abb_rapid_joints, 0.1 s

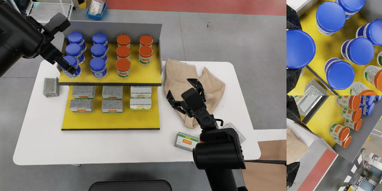R joints 0 -22 9 -142 18 61 26, 516 -197 237, 88 22 -41, 40 -82 41, 84. L joints -92 40 -79 -72 36 75 -52, 599 268 230, 19 -22 -96, -70 -72 3, 69. Camera 149 -2 866, 44 -6 -89, -2 -100 6
T_ROB_R: MoveAbsJ [0.4,-21.9,9.1,-142.3,18.3,61.3,26.2], vmax, fine, tool0;
T_ROB_R: g_MoveTo 83.6;
T_ROB_L: MoveAbsJ [-92.3,39.5,-79.1,-72.1,36.2,74.9,-52.1], vmax, fine, tool0;
T_ROB_L: g_MoveTo 69.4;

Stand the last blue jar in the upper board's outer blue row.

T_ROB_R: MoveAbsJ [0.4,-22.0,9.1,-142.4,18.1,61.4,26.1], vmax, fine, tool0;
T_ROB_R: g_MoveTo 84.2;
T_ROB_L: MoveAbsJ [-95.8,36.8,-85.2,-67.7,37.1,72.8,-53.1], vmax, fine, tool0;
T_ROB_L: g_MoveTo 28.3;
